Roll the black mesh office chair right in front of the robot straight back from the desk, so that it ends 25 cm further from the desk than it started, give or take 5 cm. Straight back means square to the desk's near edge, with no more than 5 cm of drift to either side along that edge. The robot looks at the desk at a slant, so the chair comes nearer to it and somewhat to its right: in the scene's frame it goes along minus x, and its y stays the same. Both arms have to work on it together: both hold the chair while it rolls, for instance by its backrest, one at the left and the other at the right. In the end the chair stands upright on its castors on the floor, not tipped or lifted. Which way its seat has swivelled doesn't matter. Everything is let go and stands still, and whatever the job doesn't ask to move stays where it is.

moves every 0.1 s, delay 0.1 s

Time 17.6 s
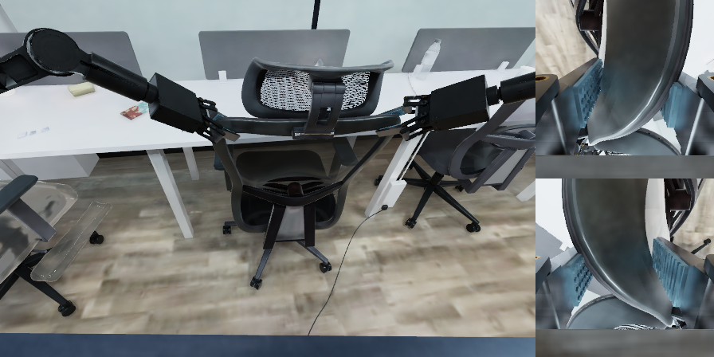C545 R579586387437561548471538412045 L480588381563565542469471591039 E500545

R502501486 L502501485
R502501485 L501501485
R501501485 L502500485
R502501485 L502500486
R502501485 L502501486
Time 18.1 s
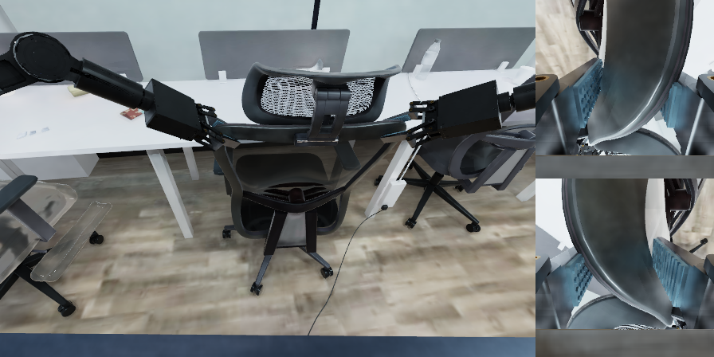C545 R579586380437561548471538412045 L481588374563565542469471591039 E500545

R501501486 L502501485
R501501486 L501500485
R502501485 L501500485
R502501485 L502501485 B499499495
R502501486 L502501486
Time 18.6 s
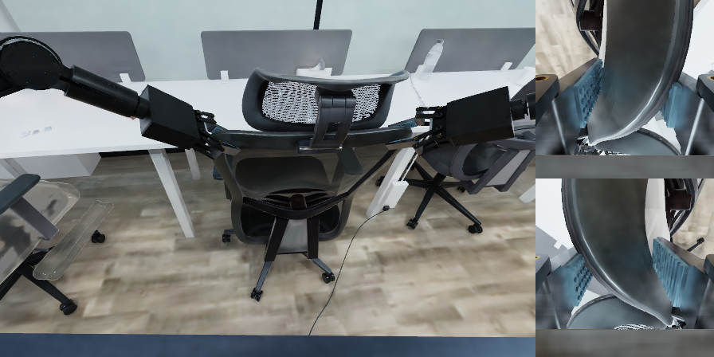C545 R580586373437561548471538412045 L482588366563565542469471591039 E500545

R502502485 L502501486
R501501485 L502500485
R501501486 L502500485
R501501491 L501501491
R501501492 L501501492
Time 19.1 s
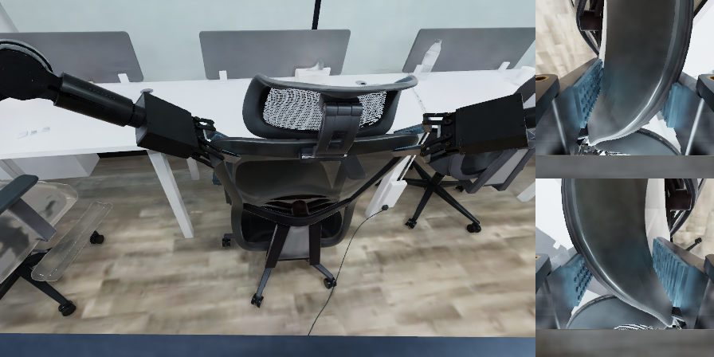C545 R581586366437561548471538412045 L482588360563565542469471591039 E500545

R501501490 L502500490
R501501490 L501500490
R501501491 L501500491
R500501491 L502501491
R501501492 L501501492
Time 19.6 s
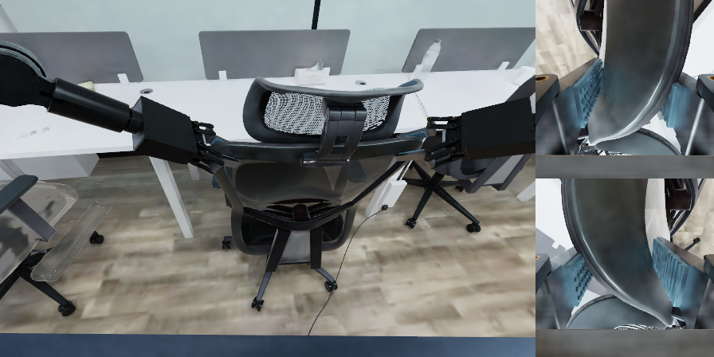C545 R581586362437561548471538412045 L483588355563565542469471591039 E500545

R501502493 L501501493
R500501493 L501500494
R501501493 L501500494
R501501494 L501501494
R500501495 L501501494
